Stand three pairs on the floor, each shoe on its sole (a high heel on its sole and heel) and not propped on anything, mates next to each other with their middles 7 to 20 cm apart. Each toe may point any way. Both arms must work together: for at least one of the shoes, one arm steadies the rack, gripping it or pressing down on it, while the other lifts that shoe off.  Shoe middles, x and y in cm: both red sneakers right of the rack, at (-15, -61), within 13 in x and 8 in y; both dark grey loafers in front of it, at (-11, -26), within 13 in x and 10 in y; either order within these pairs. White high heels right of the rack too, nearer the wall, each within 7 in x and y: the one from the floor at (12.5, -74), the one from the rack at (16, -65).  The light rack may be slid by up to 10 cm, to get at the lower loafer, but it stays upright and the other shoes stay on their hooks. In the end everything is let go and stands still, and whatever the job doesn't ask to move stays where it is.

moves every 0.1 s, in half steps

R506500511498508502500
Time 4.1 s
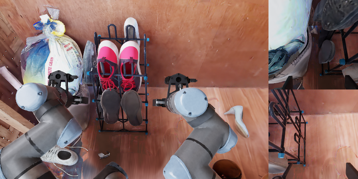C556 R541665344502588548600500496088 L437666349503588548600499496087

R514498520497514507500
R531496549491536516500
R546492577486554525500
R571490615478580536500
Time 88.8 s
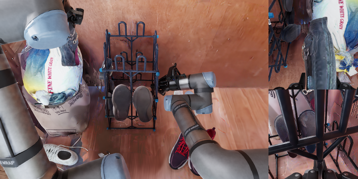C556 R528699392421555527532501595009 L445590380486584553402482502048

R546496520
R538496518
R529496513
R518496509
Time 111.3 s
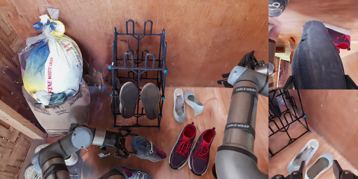C556 R613676386452577543566500575050 L509715314593537492509500600085

L489602520498500488490
L469588518499500494490
L452584517500498500490
L442586516499498506490
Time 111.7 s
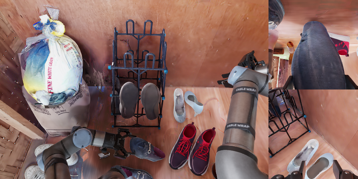C556 R613676386452577543566500575050 L506726317594533492509500600085

L436590516500498514490
L500500500500500500490
L500500500
L513482496
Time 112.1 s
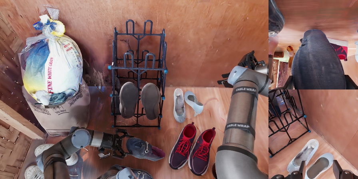C556 R613676386452577543566500575050 L504729317593535492508500600085

L513480496
L509488496
L506494499
L504496499
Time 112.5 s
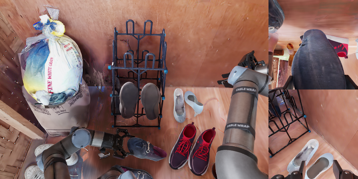C556 R613676386452577543566500575050 L505727317594534492508500600085

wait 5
L496506501
L492510501500500502490
L482522503501500504490
L472534505501498506490
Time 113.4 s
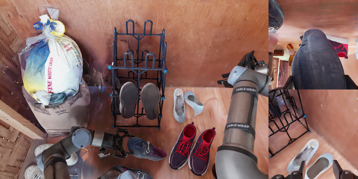C556 R613676386452577543566500575050 L505728317594534492509500600085

L467542506499498508490
L463548507500498510490
L461550507500498510490
L459552507500498510490
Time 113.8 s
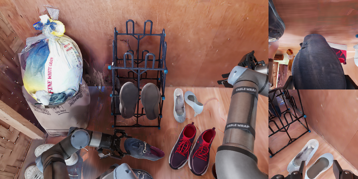C556 R613676386452577543566500575050 L501732318593537493508500600085

L459556507500498512490
L461558507500498512490
L463566509501500516490
L465574508502500520490
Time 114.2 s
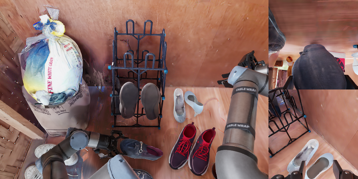C556 R613676386452577543566500575050 L496740319590543494507500600085

L467580510502500522490
L469584510502500524490
L473582509500500524490
L479578508500500524490
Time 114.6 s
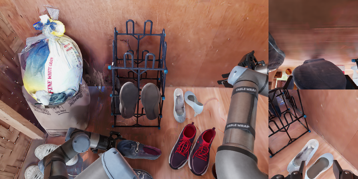C556 R613676386452577543566500575050 L492748320586550494507500600085

L485574505500500522490
L489570504502500522490
L492562503502500520490
L496554501501500516490
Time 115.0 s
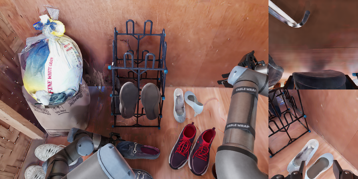C556 R613676386452577543566500575050 L490758321581559494507500600084

L498538500500500512490
L500524500499500508490
L500514498
L500508498
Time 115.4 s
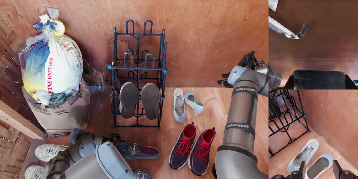C556 R613676386452577543566500575050 L490761321578562494507500600083

L500504498
hold
hold
hold
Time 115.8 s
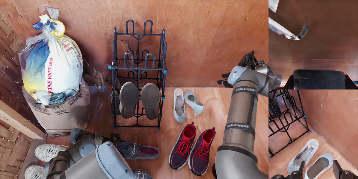C556 R613676386452577543566500575050 L490762321578563494507500600083

L500502498500500500514
L500500500500500498505
L500500500500500498506
L500500500500500500505
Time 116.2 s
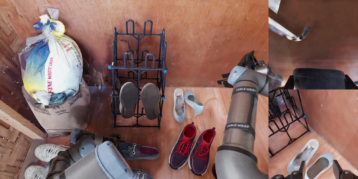C556 R613676386452577543566500575050 L490762321578562494507501600085

L498480502
L498462502
L498432502
L500408500
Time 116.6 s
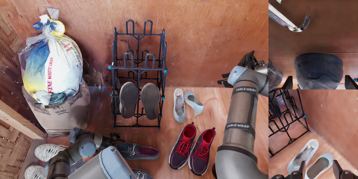C556 R613676386452577543566500575050 L490758321578562494507501600088

L502376489501500504500
L504352479501502506500
L505340471501502508500
L506338466502502510500
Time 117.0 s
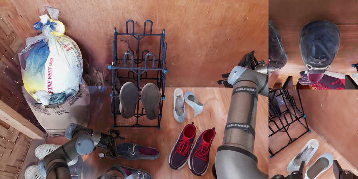C556 R613676386452577543566500575050 L490742319577564494508500600088

L507364468501502508500
L508392474501502508500
L505428481
L504456489
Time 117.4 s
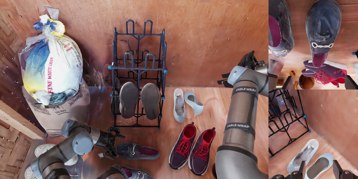C556 R613676386452577543566500575050 L491728316575566493509500600088

L501476494
L502488498
L500494498
hold
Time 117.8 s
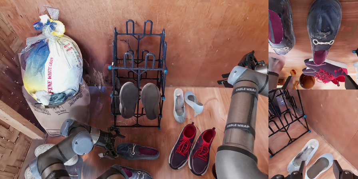C556 R613676386452577543566500575050 L491726316574567493509500600088

hold
hold
hold
hold
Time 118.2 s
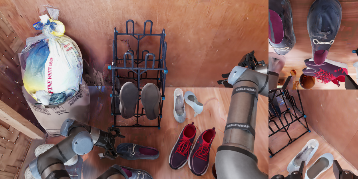C556 R613676386452577543566500575050 L491725315574567493509500600088

hold
hold
hold
hold
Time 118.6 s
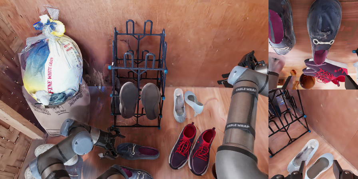C556 R613676386452577543566500575050 L491725316574567493509500600088

hold
hold
hold
hold
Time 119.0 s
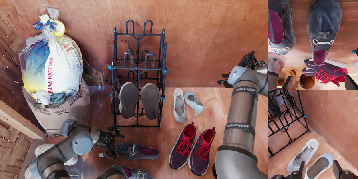C556 R613676386452577543566500575050 L491725316574567493509500600088

done
